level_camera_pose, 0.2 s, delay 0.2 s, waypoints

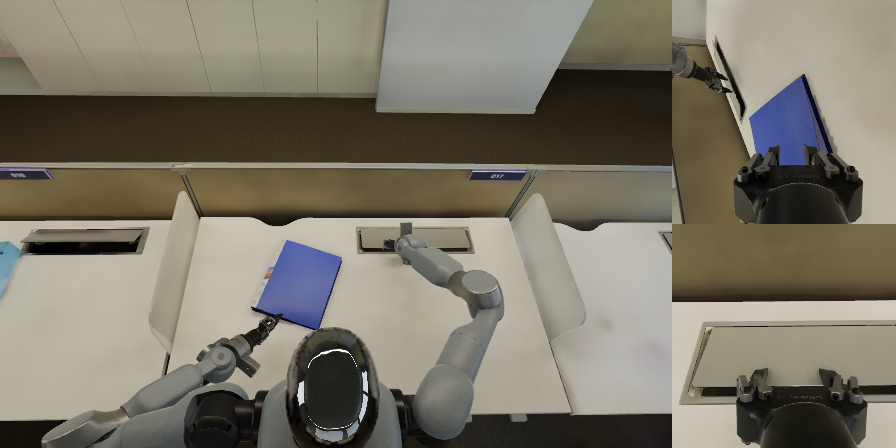R 287 1372 857, 0 82 57, 100 0 0, 71. L -162 1289 488, 48 56 67, -43 82 -38, 34. Camera 1502, 2 82 57, 100 -3 0
R572843464500582557600500500071 L459822372548556567457582462034

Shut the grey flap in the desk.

R572848464500582557600500500070
